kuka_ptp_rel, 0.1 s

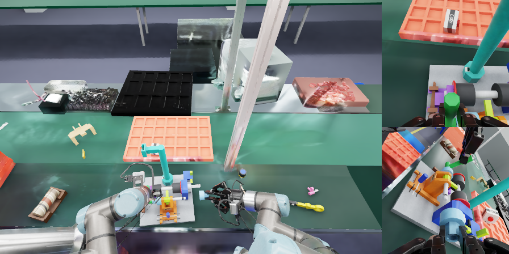R joints 67 -100 159 -142 -28 29, 337 -46 106, 29 84 -46, 69 15 71, 23. L joints 23 -137 152 -114 -61 -254, 320 218 136, 50 5 -87, 15 -99 2, 20. Camera -59 10 974, 68 4 -73, 5 -100 0

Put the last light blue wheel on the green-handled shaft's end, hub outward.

R: PTP_REL {A1 0.97, A2 1.99, A3 0.19, A4 -3.61, A5 0.30, A6 2.16}
R: GRIP(0.0)
L: GRIP(0.0)
